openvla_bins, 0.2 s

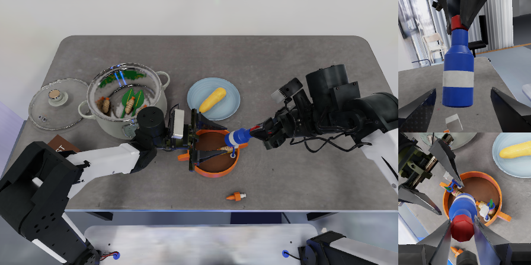R 135 -3 550, -61 13 79, 68 -44 59, 22. L 61 20 613, 100 4 0, -3 94 -33, 58. Camera 739, 0 -47 -88

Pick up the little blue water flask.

128 128 128 128 128 128 0 135 127 128 130 129 128 172
